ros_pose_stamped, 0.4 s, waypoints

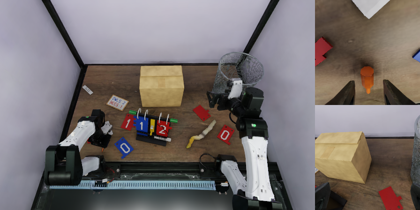R 275 -259 323, 86 32 -40, 25 -94 -22, 93. L 135 313 28, -8 2 -100, -26 -97 0, 30. Camera -172 3 959, 52 1 -86, 0 -100 -1
right_pose: {position: {x: 0.2753, y: -0.2593, z: 0.3230}, orientation: {x: -0.836, y: -0.049, z: -0.521, w: 0.163}}
right_gripper: {position: 0.0934}
left_pose: {position: {x: 0.1346, y: 0.3134, z: 0.0276}, orientation: {x: -0.991, y: 0.130, z: 0.043, w: 0.005}}
left_gripper: {position: 0.0304}

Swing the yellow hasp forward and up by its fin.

right_pose: {position: {x: 0.2754, y: -0.2593, z: 0.3232}, orientation: {x: -0.836, y: -0.049, z: -0.521, w: 0.163}}
left_pose: {position: {x: 0.1374, y: 0.2646, z: 0.0686}, orientation: {x: -0.989, y: 0.127, z: -0.070, w: -0.004}}
left_gripper: {position: 0.0311}
